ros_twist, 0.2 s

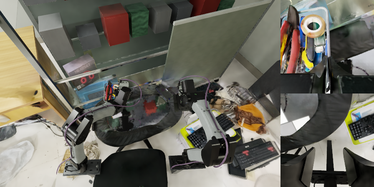R 274 -287 558, 40 2 -92, 5 -100 0, 56. L 437 93 499, 88 10 -46, -1 -98 -22, 3. Camera -150 -11 1383, 56 -4 -83, -5 -100 1

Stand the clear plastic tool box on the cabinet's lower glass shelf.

right_twist: {linear: {x: 0.000, y: 0.000, z: 0.000}, angular: {x: 0.00, y: 0.00, z: 0.00}}
right_gripper: {position: 0.055}
left_twist: {linear: {x: 0.072, y: 0.029, z: -0.001}, angular: {x: -0.01, y: -0.01, z: 0.02}}
left_gripper: {position: 0.000}
